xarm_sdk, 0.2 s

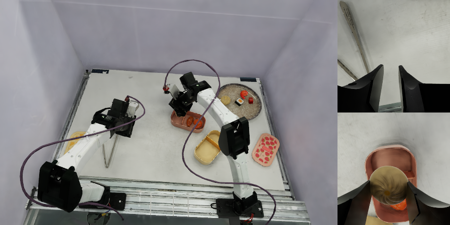R 439 -26 99, 18 45 -87, 92 -39 -1, 49. L 291 224 121, 48 -13 -87, -26 -96 0, 25. Camera -123 32 950, 54 0 -84, 5 -100 3
right.set_servo_cartesian([438.8, -25.6, 99.0, -179.4, -29.0, 66.5])
right.set_gripper_position(507)
left.set_servo_cartesian([291.1, 223.7, 121.0, 179.8, -30.0, -15.1])
left.set_gripper_position(257)

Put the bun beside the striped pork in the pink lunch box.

right.set_servo_cartesian([444.7, -18.7, 79.4, -180.1, -29.7, 67.7])
right.set_gripper_position(399)
left.set_servo_cartesian([291.3, 223.7, 121.3, 179.8, -30.1, -15.1])
left.set_gripper_position(265)
